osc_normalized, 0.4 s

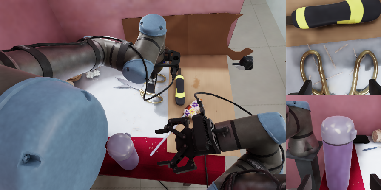R 222 23 161, -17 91 -38, 98 19 0, 88. L 514 73 48, 0 0 -100, -100 2 0, 87. Camera 75 -3 753, 47 14 -87, 15 -99 -7

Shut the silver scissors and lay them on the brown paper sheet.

[0.000, 0.000, 0.000, 0.000, 0.000, 0.000, -1.00, 0.001, 0.002, -0.094, -0.003, -0.004, 0.010, -0.99]
